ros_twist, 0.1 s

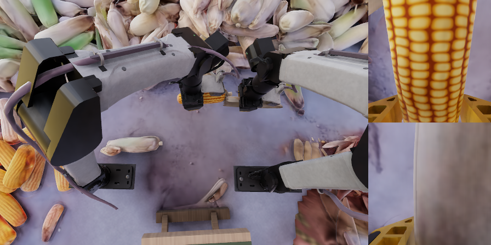R 263 -206 104, -1 4 -100, -100 1 1, 24. L 265 -21 141, 0 -3 -100, -99 -16 1, 47. Camera 54 -5 660, 23 2 -97, 2 -100 -1

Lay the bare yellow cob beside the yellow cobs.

right_twist: {linear: {x: -0.001, y: -0.033, z: -0.006}, angular: {x: 0.00, y: 0.00, z: 0.00}}
right_gripper: {position: 0.000}
left_twist: {linear: {x: -0.014, y: 0.037, z: 0.006}, angular: {x: 0.00, y: 0.00, z: 0.00}}
left_gripper: {position: 0.003}
